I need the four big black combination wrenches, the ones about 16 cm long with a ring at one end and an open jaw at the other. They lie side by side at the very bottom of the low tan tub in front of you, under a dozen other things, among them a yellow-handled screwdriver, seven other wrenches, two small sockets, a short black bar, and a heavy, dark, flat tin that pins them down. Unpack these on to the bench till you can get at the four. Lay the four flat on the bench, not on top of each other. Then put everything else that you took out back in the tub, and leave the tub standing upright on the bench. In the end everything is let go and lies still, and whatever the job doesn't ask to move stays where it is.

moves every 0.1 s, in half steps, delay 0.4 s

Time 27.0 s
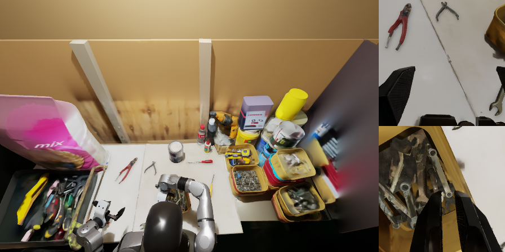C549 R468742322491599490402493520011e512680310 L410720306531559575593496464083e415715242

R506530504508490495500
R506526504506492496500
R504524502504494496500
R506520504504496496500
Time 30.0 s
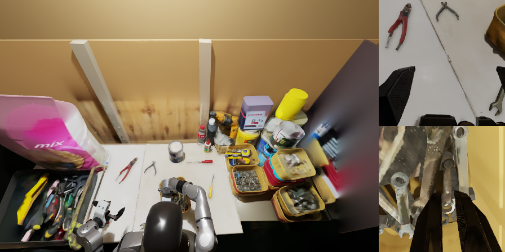C549 R471757326497600499400497502011e508688309 L410720306531559575593496464083e415715242

R502506502
hold
hold
hold
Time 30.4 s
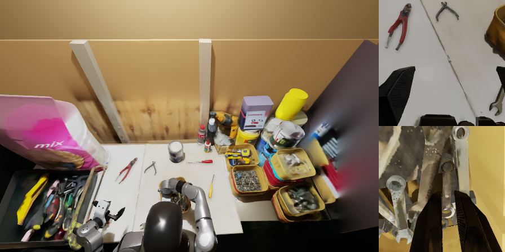C549 R471759326497600499400497502011e507690309 L410720306531559575593496464083e415715242

hold
hold
R502502500
R502502500500500500489
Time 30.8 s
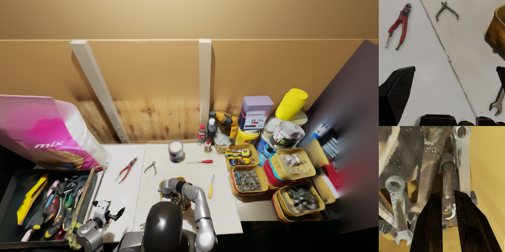C549 R471760326497600499400497502011e507690309 L410720306531559575593496464083e415715242

R502502500500500500489
R500502500500500500493
R500502500500500500493
R500502500500500500493
R500482500
R502462500
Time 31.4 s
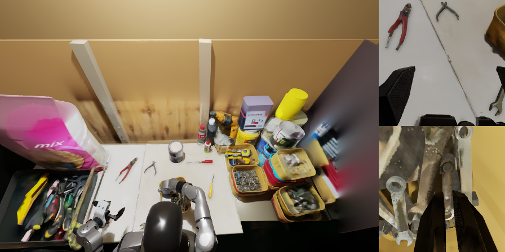C549 R471760326497600499400497502007e507689309 L410720306531559575593496464083e415715242

R500434496500500496493
R495416492498500496493
R493414493498500494493
R493420491496500494493
R493448493
R493474493
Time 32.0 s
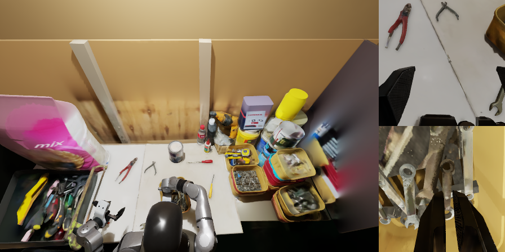C549 R472751327500600501400500502007e509685310 L410720306531559575593496464083e415715242

R496490496
R494492498
R494492498
R494492498
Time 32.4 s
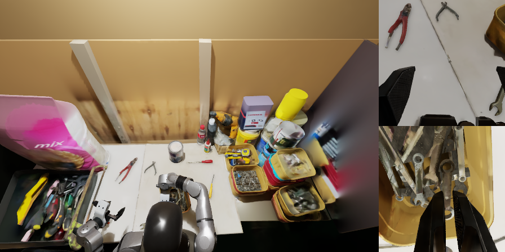C549 R472742327504600500400504502007e509679310 L410720306531559575593496464083e415715242

R496492500
R498496500
hold
hold
hold
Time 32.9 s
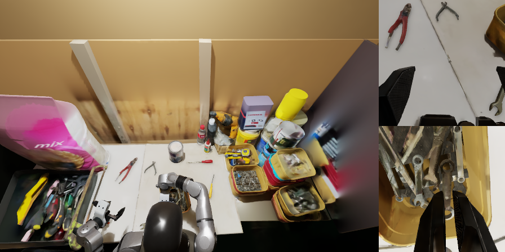C549 R472741326503600499400503502007e509679310 L410720306531559575593496464083e415715242

R490498473498508502493
R480500445494518502493
R472500424492524503493
R467502418490526503493
R467502418492528503493
R477504442494520502493
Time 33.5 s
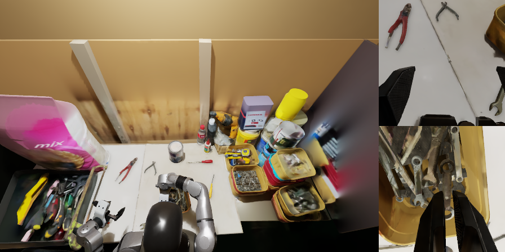C549 R471740324502600499400502505007e509678310 L410720306531559575593496464083e415715242

R479502443494520502493
R475502438492522503493
R468500422490526503493
R478500446494518502493
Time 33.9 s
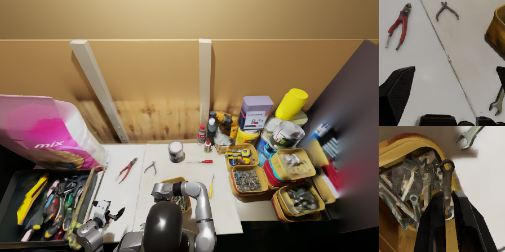C549 R466740311501600494402502519007e507675309 L410720306531559575593496464083e415715242

R480506447494520502493
R475514442494522504493
R482514453494518502493
R490536473494520502493
